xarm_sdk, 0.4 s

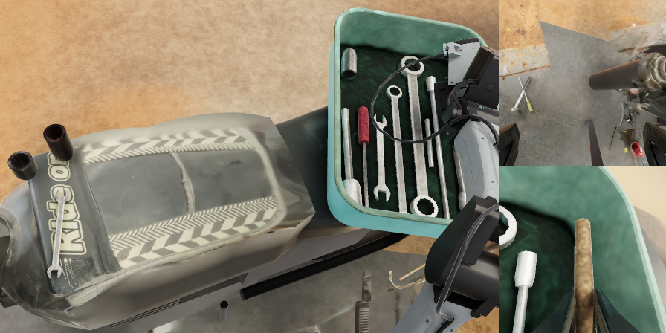R 475 -659 73, 59 -61 -53, -33 -78 53, 17. L 280 358 168, 46 1 -89, -1 -100 -2, 98. Camera 60 -7 752, 42 -24 -88, -26 -96 13
right.set_servo_cartesian([475.2, -659.2, 72.9, 135.2, -41.6, 10.5])
right.set_gripper_position(143)
left.set_servo_cartesian([280.4, 358.1, 168.3, -179.0, -27.3, -1.2])
left.set_gripper_position(850)

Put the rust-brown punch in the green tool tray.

right.set_servo_cartesian([480.6, -656.6, 43.3, 137.0, -41.1, 11.3])
right.set_gripper_position(0)
left.set_servo_cartesian([280.5, 357.8, 168.4, -179.1, -27.3, -1.0])
